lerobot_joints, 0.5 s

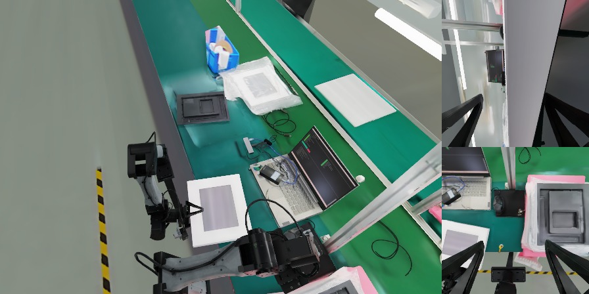R joints -13 78 99 -84 -7 -12, 277 -352 314, 47 2 -88, 2 -100 -1, 98. L joints -103 125 45 7 -81 15, 95 -22 14, 95 -26 -15, -15 0 -99, 98. Camera 48 -444 1075, 20 56 -81, 94 -34 -1
{"right_j1.pos": -12.7, "right_j2.pos": 77.7, "right_j3.pos": 99.2, "right_j4.pos": -84.4, "right_j5.pos": -6.5, "right_j6.pos": -11.9, "right_grip.pos": 100, "left_j1.pos": -102.8, "left_j2.pos": 125.1, "left_j3.pos": 45.2, "left_j4.pos": 6.7, "left_j5.pos": -81.2, "left_j6.pos": 14.6, "left_grip.pos": 100}

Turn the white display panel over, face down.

{"right_j1.pos": -12.7, "right_j2.pos": 77.7, "right_j3.pos": 99.2, "right_j4.pos": -84.4, "right_j5.pos": -6.5, "right_j6.pos": -11.9, "right_grip.pos": 100, "left_j1.pos": -100.3, "left_j2.pos": 122.8, "left_j3.pos": 42.0, "left_j4.pos": 16.8, "left_j5.pos": -80.8, "left_j6.pos": 27.3, "left_grip.pos": 100}
